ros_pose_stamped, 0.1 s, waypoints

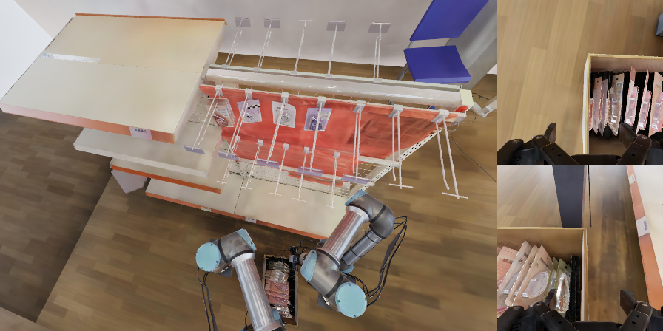R 95 -62 159, -6 55 -83, 99 14 2, 88. L -302 -90 181, 1 6 -100, 98 20 3, 87. Camera 71 1 1763, 36 21 -91, 25 -96 -12
right_pose: {position: {x: 0.0951, y: -0.0620, z: 0.1592}, orientation: {x: -0.624, y: -0.726, z: -0.196, w: 0.210}}
right_gripper: {position: 0.0876}
left_pose: {position: {x: -0.3025, y: -0.0895, z: 0.1814}, orientation: {x: -0.630, y: -0.776, z: -0.028, w: 0.013}}
left_gripper: {position: 0.0875}

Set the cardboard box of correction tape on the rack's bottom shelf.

right_pose: {position: {x: 0.0949, y: -0.0620, z: 0.1586}, orientation: {x: -0.626, y: -0.724, z: -0.195, w: 0.212}}
left_pose: {position: {x: -0.2988, y: -0.0738, z: 0.1518}, orientation: {x: -0.646, y: -0.763, z: -0.021, w: 0.010}}
